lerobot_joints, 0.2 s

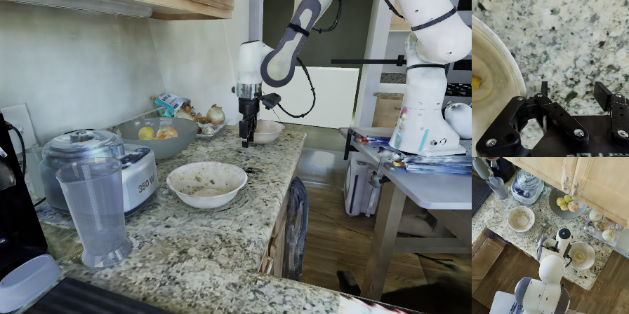R joints -8 29 2 -124 -1 154 13, 559 -57 38, 0 0 -100, 31 95 0, 66. Camera 588 945 384, 1 -93 -37, -100 -2 0
{"j1.pos": -7.5, "j2.pos": 28.7, "j3.pos": 1.8, "j4.pos": -124.0, "j5.pos": -1.1, "j6.pos": 154.2, "j7.pos": 13.0, "grip.pos": 74}

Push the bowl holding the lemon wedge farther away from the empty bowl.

{"j1.pos": -9.8, "j2.pos": 28.0, "j3.pos": 2.0, "j4.pos": -125.1, "j5.pos": -1.1, "j6.pos": 154.6, "j7.pos": 10.8, "grip.pos": 74}
